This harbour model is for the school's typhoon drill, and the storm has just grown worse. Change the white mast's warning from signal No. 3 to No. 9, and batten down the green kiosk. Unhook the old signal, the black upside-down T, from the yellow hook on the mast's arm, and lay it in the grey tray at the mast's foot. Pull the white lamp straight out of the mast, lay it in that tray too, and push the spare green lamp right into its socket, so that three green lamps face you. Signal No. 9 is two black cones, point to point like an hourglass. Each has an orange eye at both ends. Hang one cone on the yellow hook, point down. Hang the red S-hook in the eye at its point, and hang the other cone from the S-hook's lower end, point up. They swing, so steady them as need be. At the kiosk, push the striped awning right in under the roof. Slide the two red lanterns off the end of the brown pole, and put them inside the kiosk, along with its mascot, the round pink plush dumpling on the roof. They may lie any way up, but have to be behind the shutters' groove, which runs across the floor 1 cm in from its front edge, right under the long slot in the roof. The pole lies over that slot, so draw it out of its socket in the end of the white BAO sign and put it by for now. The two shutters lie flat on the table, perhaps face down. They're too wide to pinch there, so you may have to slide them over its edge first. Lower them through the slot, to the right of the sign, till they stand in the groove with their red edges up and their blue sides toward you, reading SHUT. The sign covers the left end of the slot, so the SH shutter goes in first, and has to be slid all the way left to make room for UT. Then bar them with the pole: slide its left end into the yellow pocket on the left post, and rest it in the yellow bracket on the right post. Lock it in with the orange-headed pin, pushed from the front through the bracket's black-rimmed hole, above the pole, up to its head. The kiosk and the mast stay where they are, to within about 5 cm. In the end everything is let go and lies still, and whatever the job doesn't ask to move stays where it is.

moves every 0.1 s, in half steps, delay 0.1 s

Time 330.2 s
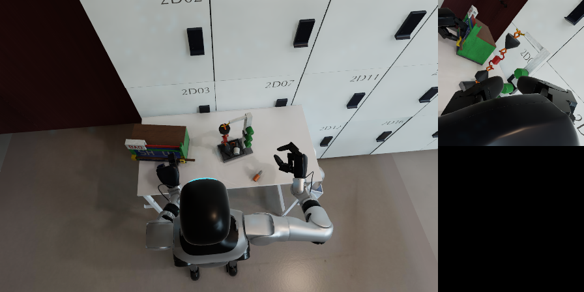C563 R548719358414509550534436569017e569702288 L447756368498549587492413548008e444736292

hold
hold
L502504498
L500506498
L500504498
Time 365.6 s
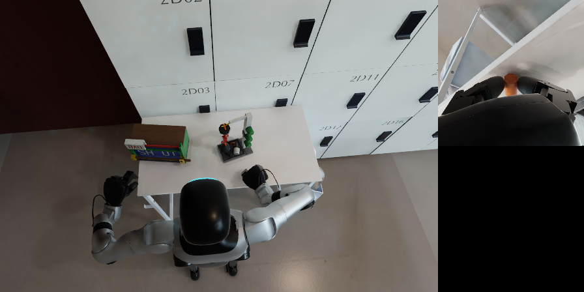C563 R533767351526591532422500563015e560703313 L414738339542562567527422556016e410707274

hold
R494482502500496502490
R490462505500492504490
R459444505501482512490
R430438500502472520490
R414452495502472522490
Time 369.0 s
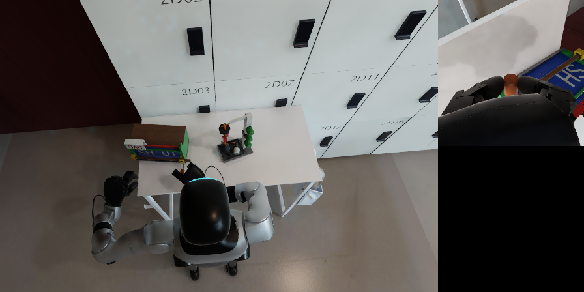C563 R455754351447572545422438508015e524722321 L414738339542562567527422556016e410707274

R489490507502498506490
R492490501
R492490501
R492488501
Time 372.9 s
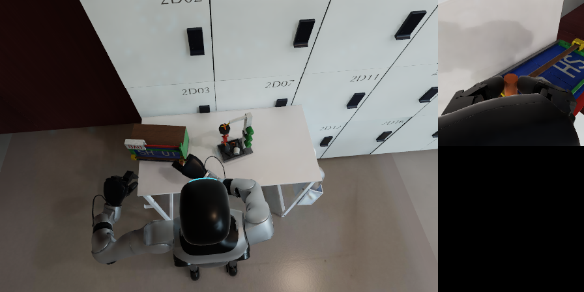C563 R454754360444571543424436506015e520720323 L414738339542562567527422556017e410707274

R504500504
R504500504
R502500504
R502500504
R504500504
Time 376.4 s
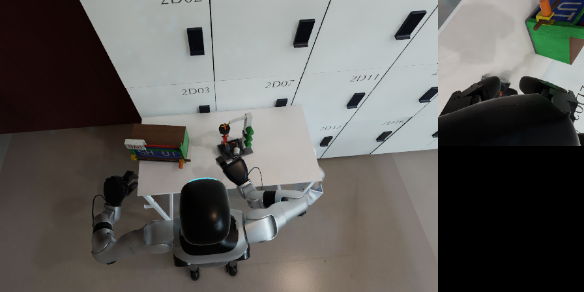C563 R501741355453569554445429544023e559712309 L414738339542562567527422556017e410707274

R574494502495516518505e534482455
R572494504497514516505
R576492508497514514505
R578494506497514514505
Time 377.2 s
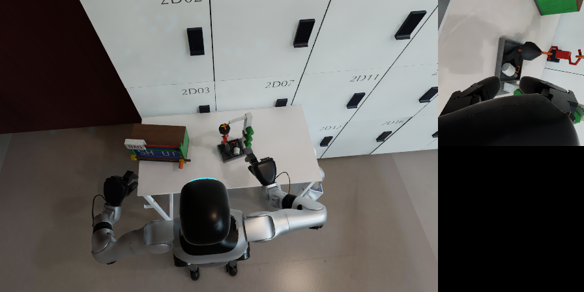C563 R528739357453565559466424556023e567702299 L414738339542562567527422556017e410707274

R582496505497514512505
R584496503497514510505
R580496503497514510505
R556496501498510506505e503496482
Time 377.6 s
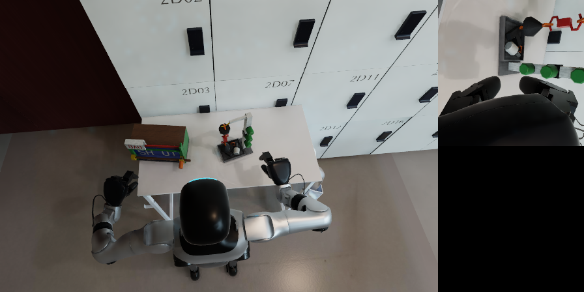C563 R539739357453563561475423559023e569698296 L414738339542562567527422556017e410707274

R550496500500510504505e503500482
R546494502500508502505
R542492505502506502505
R540498501498508502505
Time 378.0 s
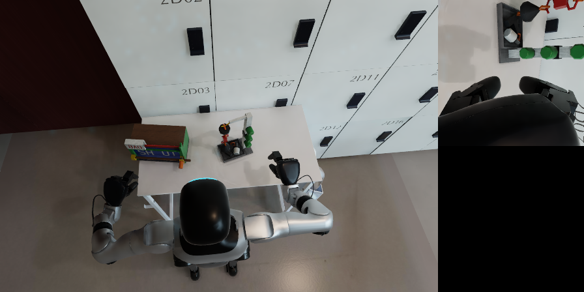C563 R547738358453561564481422560023e569698294 L414738339542562567527422556017e410707274

R536500499498508500505
R532500497498506500505
R530500496498506498505
R530500496498506498505
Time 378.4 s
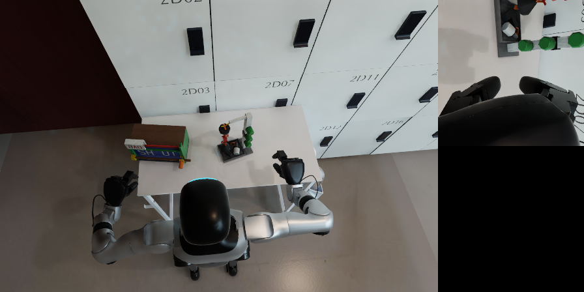C563 R551737358453560564484422561023e569697294 L414738339542562567527422556017e410707274

R530500496498506498505
R528500496498506498505
R522500498498504498505
R518500497498504498505e501504490
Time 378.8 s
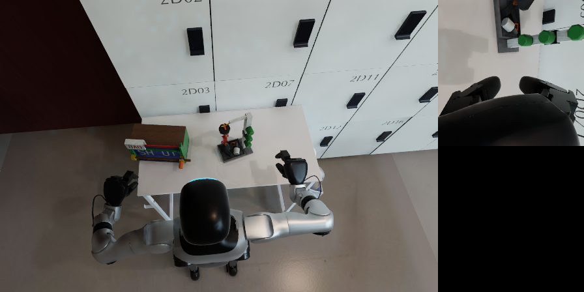C563 R553737358453560565486422561024e569697294 L414738339542562567527422556017e410707274

R516502497498504498505e501504490
R512500497500502496505
R508498499500500496505
R508502497498502496505
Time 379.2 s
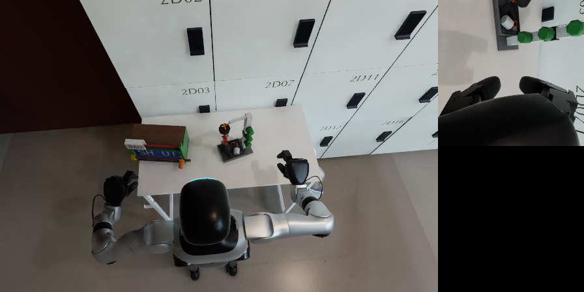C563 R554737358454560565487422561024e569698293 L414738339542562567527422556017e410707274

R506502498498502498505
R506502498500502498505
R504502498500500498505
R502502498500500498505
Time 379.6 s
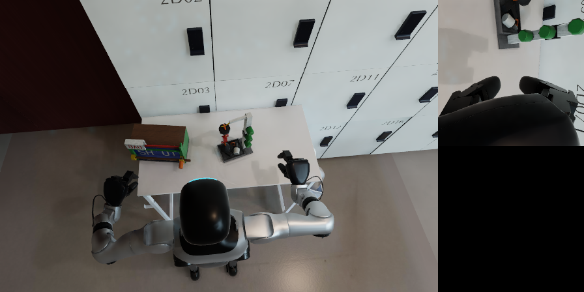C563 R555737358455561566486423562024e570698293 L414738339542562567527422556017e410707274

R500500500500500500505
R500500500500500500505
R500500500500500500505
R500500500500500500505
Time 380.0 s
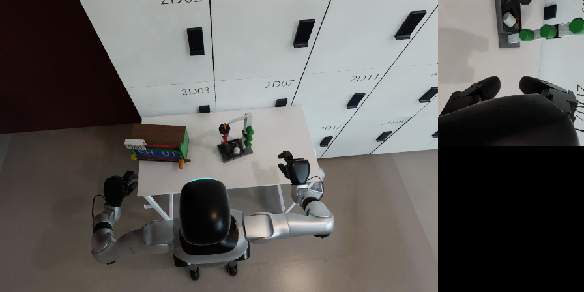C563 R555737358455561565486423562024e570698293 L414738339542562567527422556017e410707274

R500500500500500500505
R500500500500500500505
R500500500500500500505
R500500500500500500505
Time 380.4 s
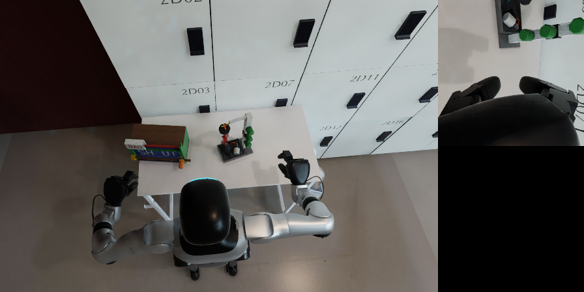C563 R555737358455561565486423562024e570698293 L414738339542562567527422556017e410707274

R500500500500500500505
R500500500500500500505
R500500500500500500505
R500500500500500500505
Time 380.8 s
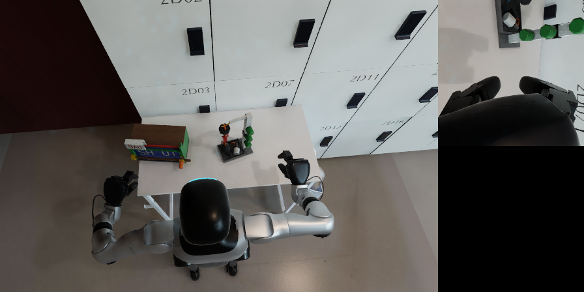C563 R555737358455561565486423562024e570698293 L414738339542562567527422556017e410707274

done
